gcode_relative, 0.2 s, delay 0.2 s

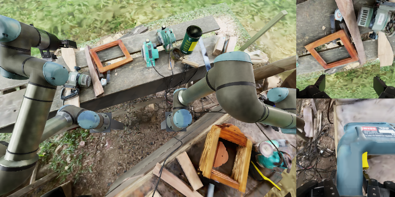R 73 -853 166, 0 -2 -100, -87 -48 0, 48. L 380 360 433, 50 -1 -86, 0 100 -1, 87. Camera -85 -76 989, 28 -1 -96, -1 -100 0

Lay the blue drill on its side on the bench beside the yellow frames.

T1 G91 G1 X-3.0 Y6.3 Z-5.7 A-2.0 B-1.3 C0.0 S8.2
T2 G91 G1 X0.0 Y0.0 Z0.0 A0.0 B0.0 C0.0 S87.5
